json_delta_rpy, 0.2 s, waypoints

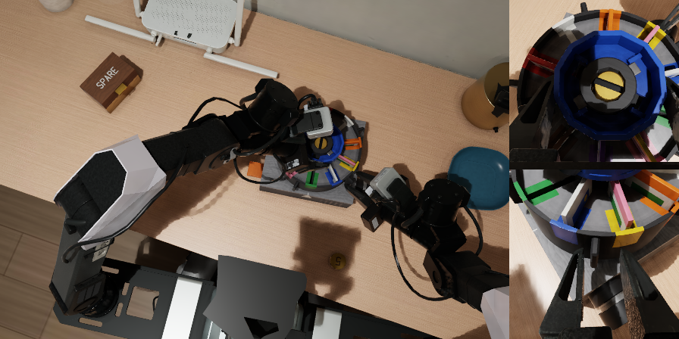R 299 -129 98, 46 74 -49, 85 -52 1, 28. L 349 -45 133, 27 -72 -64, -93 -37 1, 79. Camera 99 21 929, 22 5 -98, 21 -98 0

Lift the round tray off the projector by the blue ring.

{"right": {"position": {"x": -2.6, "y": -3.4, "z": 3.2}, "rotation": {"roll": 0.1, "pitch": 0.4, "yaw": 0.4}, "grip": 0.30}, "left": {"grip": 0.40}}
